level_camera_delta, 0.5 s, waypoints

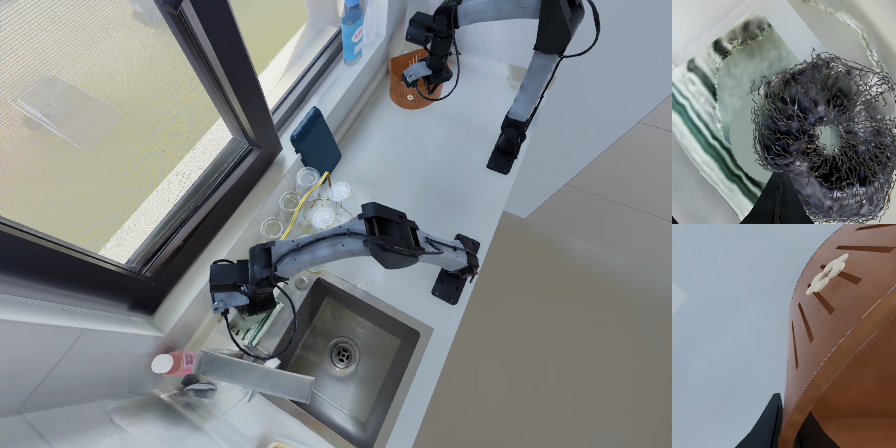R 253 712 799, 1 100 1, -33 -1 94, 6. L -269 749 129, -36 92 -16, -37 1 93, 0. Camera 818, -7 91 42, 100 8 0

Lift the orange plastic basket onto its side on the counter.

R500500498499499501494 L494496498499500503501
